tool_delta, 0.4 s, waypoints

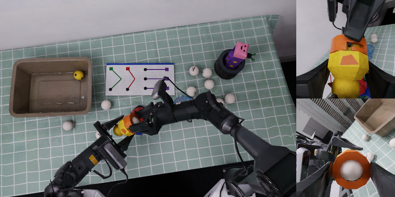R -39 778 109, -91 38 -15, 17 69 70, 61. L -71 805 95, 72 18 67, 58 35 -73, 58. Camera 1002, 0 97 23, 100 0 0

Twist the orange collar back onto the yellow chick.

R499500500498499510489 L505499500500503501490
